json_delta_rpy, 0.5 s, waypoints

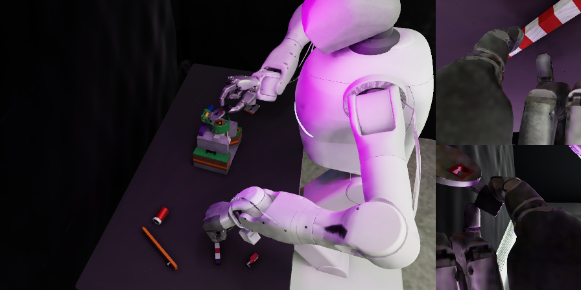R 402 11 237, 40 83 -39, -77 7 -63, 23, tips -48 -78 199, -46 -108 198, -28 -77 98, -6 -78 91, 12 -85 82. L 349 364 39, 2 2 -100, 96 26 2, 26, tips -47 79 196, -45 113 195, -26 79 99, -6 81 93, 13 87 83. Camera 227 890 994, 16 -67 -72, -97 -22 0

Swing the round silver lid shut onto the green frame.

{"right": {"position": {"x": -11.6, "y": 1.5, "z": -25.0}, "rotation": {"roll": -0.9, "pitch": -9.9, "yaw": 0.2}, "grip": 0.23}, "left": {"position": {"x": -0.2, "y": 0.0, "z": 0.0}, "rotation": {"roll": 0.0, "pitch": 0.0, "yaw": 0.1}, "grip": 0.29, "thumb": {"thumb_x": 0.1, "thumb_y": 0.2, "thumb_z": -0.1}, "index": {"index_x": 0.1, "index_y": -0.4, "index_z": -0.1}}}
